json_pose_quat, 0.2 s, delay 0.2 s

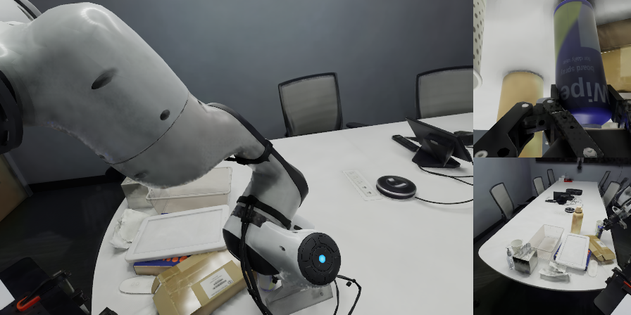R 529 -293 113, 43 52 -73, -76 64 0, 49. Camera 132 -537 658, 71 52 -46, 54 -83 -11
{"arm": {"position": [0.529, -0.293, 0.113], "rotation": [0.329, -0.392, 0.845, 0.155], "gripper": 0.049}}

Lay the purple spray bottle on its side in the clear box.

{"arm": {"position": [0.536, -0.269, 0.178], "rotation": [0.309, -0.433, 0.838, 0.125], "gripper": 0.010}}
